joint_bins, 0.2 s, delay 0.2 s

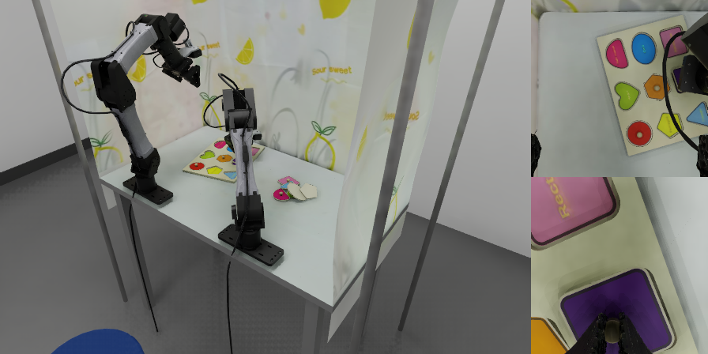R joints 45 135 111 -57 5 54, 358 105 30, 17 4 -98, -17 -98 -7, 10. L joints 11 76 100 -84 7 11, 274 267 325, 49 -1 -87, -3 -100 0, 94. Camera -633 -763 787, 67 51 -54, 60 -80 0

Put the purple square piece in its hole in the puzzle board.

128 128 127 129 128 127 0 128 128 128 128 128 128 255
